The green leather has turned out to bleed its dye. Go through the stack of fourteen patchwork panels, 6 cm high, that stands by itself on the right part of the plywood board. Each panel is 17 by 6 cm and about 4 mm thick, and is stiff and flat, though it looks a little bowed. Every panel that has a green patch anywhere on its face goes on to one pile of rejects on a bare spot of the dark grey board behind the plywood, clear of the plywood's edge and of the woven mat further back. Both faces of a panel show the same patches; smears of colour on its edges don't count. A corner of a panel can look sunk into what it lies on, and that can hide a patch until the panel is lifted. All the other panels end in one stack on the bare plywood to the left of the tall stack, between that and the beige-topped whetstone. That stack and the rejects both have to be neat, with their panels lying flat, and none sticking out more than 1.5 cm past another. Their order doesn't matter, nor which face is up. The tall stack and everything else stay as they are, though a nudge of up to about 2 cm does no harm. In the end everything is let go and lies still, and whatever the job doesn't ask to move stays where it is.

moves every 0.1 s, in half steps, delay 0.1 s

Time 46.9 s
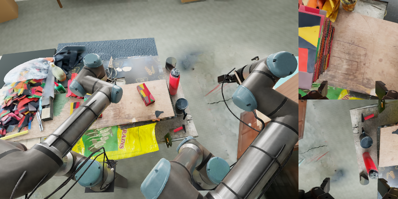C559 R596658366499589546400499499087 L443715377500600499591501541087

L722588561500486500500
L719592562500486500500
L720594560501486498500
L718598560501488498500
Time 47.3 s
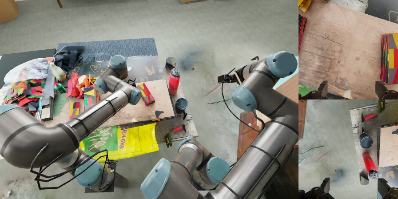C559 R596658366499589546400499499087 L469725385499600499589501546087

L716600559501492498500
L681598550
L649598540
L603584527
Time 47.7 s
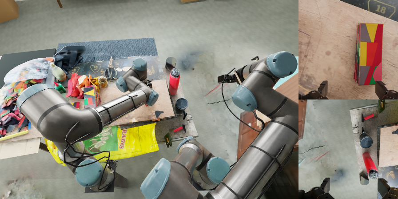C559 R596658366499589546400499499087 L492737391500600499587500549087

L568572518
L541554509
L523538505
L514524502
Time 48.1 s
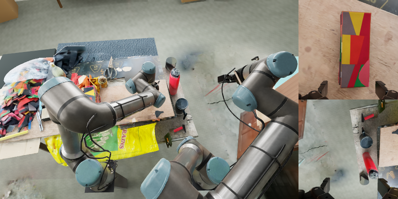C559 R596658366499589546400499499087 L500746393500600499587500550087

L508514501
L504508499
L504504499
hold
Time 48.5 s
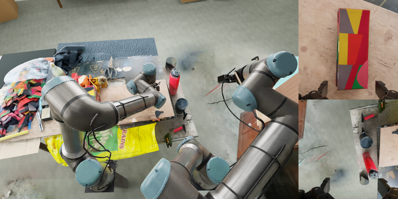C559 R596658366499589546400499499087 L500747394500600500587500550087

hold
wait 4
L499510502
L501522504
L501526504
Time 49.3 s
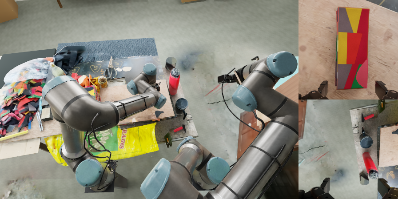C559 R596658366499589546400499499087 L501748394500600500587500549087

L501528504
L499522504
L499516502
L497512501
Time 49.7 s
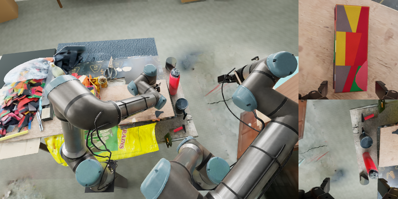C559 R596658366499589546400499499087 L501751394500600500587500549087

L497508501
L497506501
L497504501
L497502501
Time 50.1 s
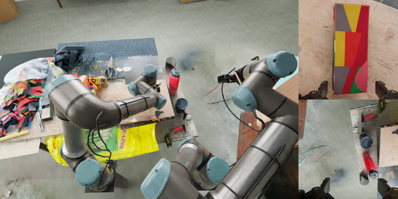C559 R596658366499589546400499499087 L501751394500600500587500549087

L498502499
hold
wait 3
L500498500500500500470
L499498502500500500470
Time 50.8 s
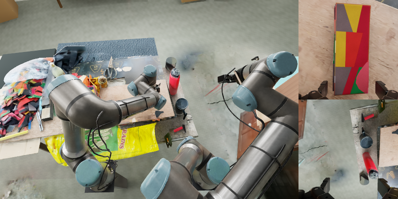C559 R596658366499589546400499499087 L501752394500600500587500549087

L499498502500500500470
hold
L500498500500500500479
L502498501500500500494
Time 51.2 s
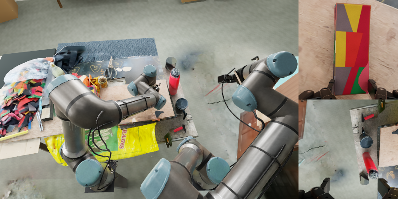C559 R596658366499589546400499499087 L501752394500600499587500549063

L502488501500500500494
L502480501500500500494
L500466500
L500454500
L500458500
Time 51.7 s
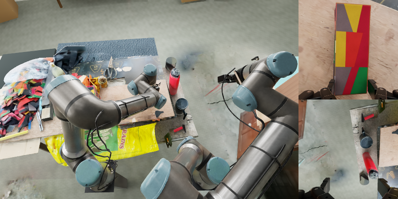C559 R596658366499589546400499499087 L501749394500600499587500549063

L500464500
L500476500
L500486500
L500492500
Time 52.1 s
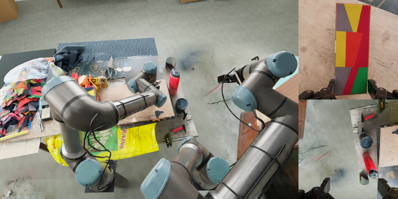C559 R596658366499589546400499499087 L501745394500600499587500549063

L500496500
hold
hold
hold
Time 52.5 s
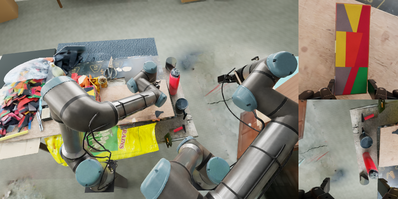C559 R596658366499589546400499499087 L501744394500600499587500549063

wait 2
L497492516500500500467
L492484531
L481486580500508500490
L468492624500516500490
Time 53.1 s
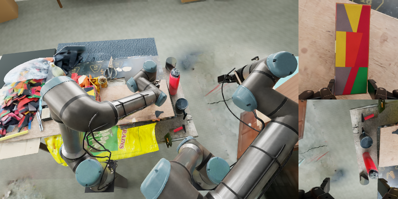C559 R596658366499589546400499499087 L501743397500600500587500549063

L456502669500524500490
L447510697500530500490
L443516717500534500490
L438520726499536502490
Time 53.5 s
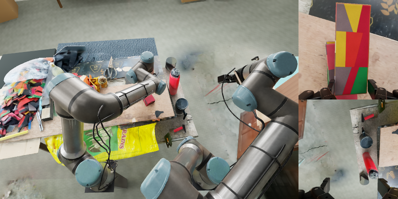C559 R596658366499589546400499499087 L496743417500600500592500540063

L437530728499538502490
L437538730499538502490
L445570697499532502490
L454598664500526500490
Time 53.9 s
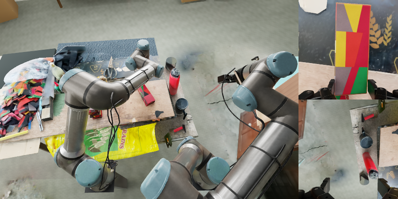C559 R596658366499589546400499499087 L489746445500600500597500525063

L466606613500518500490
L477604570500512500490
L487584540500506500490
L494564519
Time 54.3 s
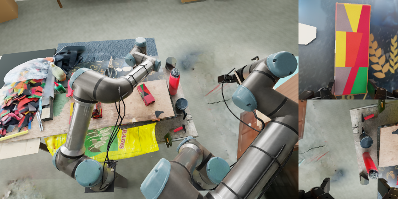C559 R596658366499589546400499499087 L485758458500600500598500518063

L497542510
L499528504
L499516502
L500510500
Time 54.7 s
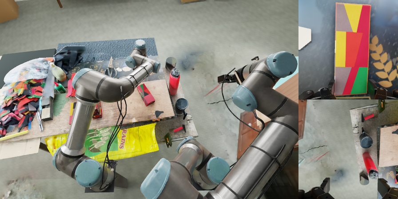C559 R596658366499589546400499499087 L485762459500600500598500518063

L500508500
L500506500
L500506500
hold
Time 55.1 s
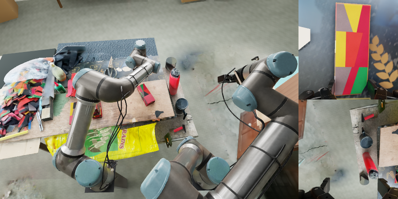C559 R596658366499589546400499499087 L485763459500600500598500518063

hold
hold
hold
L500496500500500500524
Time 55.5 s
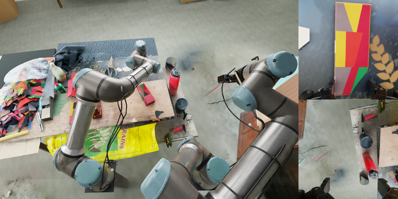C559 R596658366499589546400499499087 L485763459500600500598500518063

L500494500500500500524
L500478500500500500524
L500460500500500500524
L504416480500494500524
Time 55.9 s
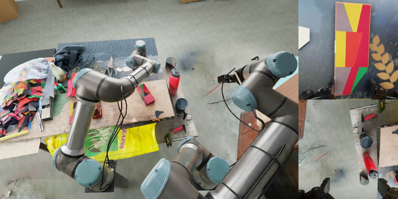C559 R596658366499589546400499499087 L485763459500600499598500518079

L510376463500488500508
L522376412500480500500
L535388364500474500500
L544418323500470500500
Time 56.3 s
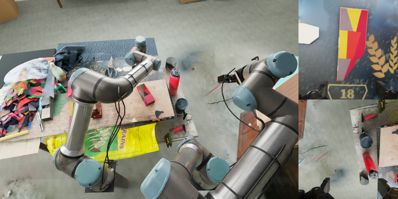C559 R596658366499589546400499499087 L486750453500600499597500524087

L551444296500466500500
L556464281500466500500
L557474272500464500500
L557484272500466500500
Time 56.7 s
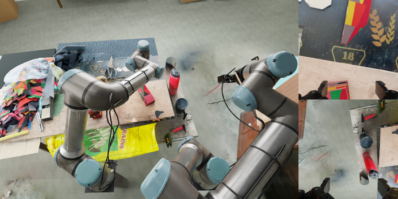C559 R596658366499589546400499499087 L492743429499600499593501537087

L554490274503468499500
L546506305503478499500
L538520336503486499500
L527530385500492500500
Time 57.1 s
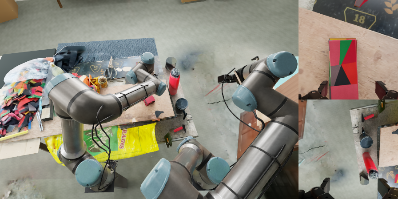C559 R596658366499589546400499499087 L499743403500600500588500548087

L518536424
L510532455
L506526475
L504516487
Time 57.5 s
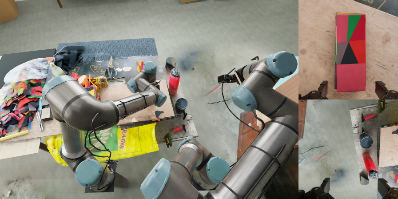C559 R596658366499589546400499499087 L501747395500600499587501549087

L502510492
L502506494
L501504496
L501502496
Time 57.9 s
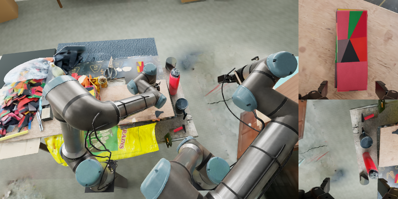C559 R596658366499589546400499499087 L501748394500600500587501549087

hold
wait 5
L501510503500498500500
L503522503500496500500
L505526504
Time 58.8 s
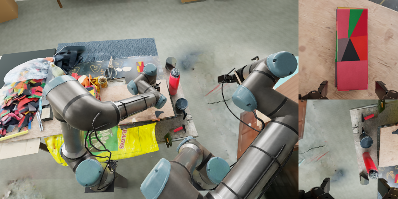C559 R596658366499589546400499499087 L501749394500600500587501550087

L503528503500494500500
L504522501
L502516501
L502512501
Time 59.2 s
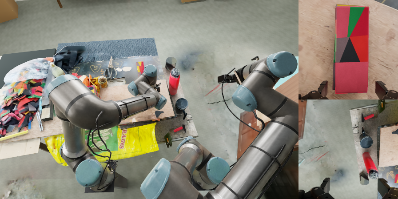C559 R596658366499589546400499499087 L501752394500600500586500551087

L500508500
L500506500
hold
hold
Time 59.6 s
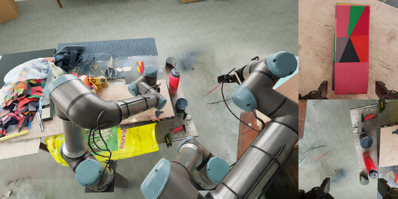C559 R596658366499589546400499499087 L502752394500600500586500552087

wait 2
L500500500500500500469
L499500502500500500469
L499498502500500500469
L500498500
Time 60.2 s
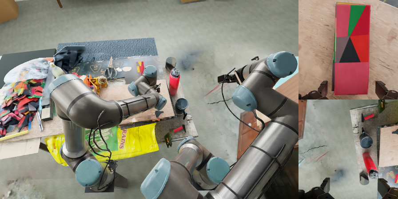C559 R596658366499589546400499499087 L502753394500600499586501552078

L500498500500500500479
L500498500500500500493
L500488500500500500493
L500478500500500500493
L500464500
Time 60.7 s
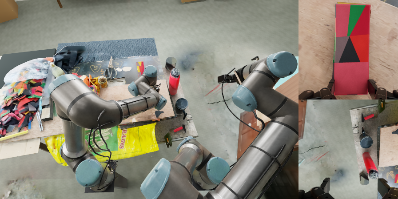C559 R596658366499589546400499499087 L501752394499600499586501552063

L502454501
L502456501
L502462501
L500474500
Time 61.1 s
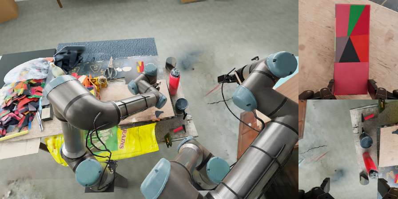C559 R596658366499589546400499499087 L501748394499600499586501552063

L500484500
L500490500
L502494501
L501496503
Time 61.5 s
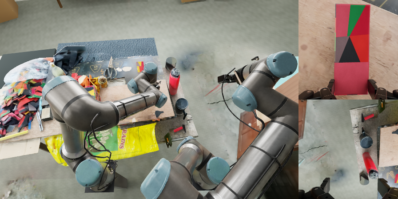C559 R596658366499589546400499499087 L501746394499600499586501552063

hold
hold
hold
hold
L495492515500500500466
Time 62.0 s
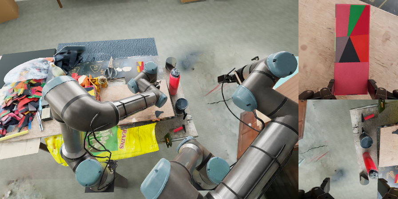C559 R596658366499589546400499499087 L502745394500600499586501552063

L491484529
L477486577500508500490
L465492621500516500490
L455504664500526500490
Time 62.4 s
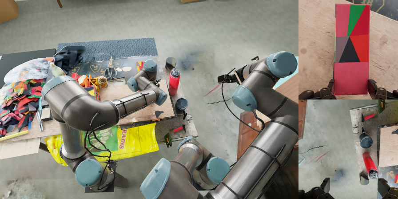C559 R596658366499589546400499499087 L500743400500600500586500550063

L446512695500532500490
L442518712500538500490
L436520723500540500490
L436526725500540500490
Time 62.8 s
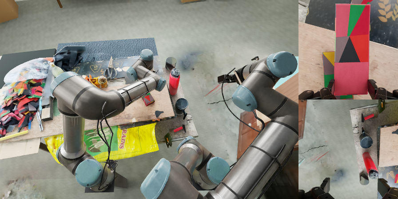C559 R596658366499589546400499499087 L495744423500600500593500538063

L435532727500542500490
L443560698499534502490
L450588669499528502490
L464596619499518502490
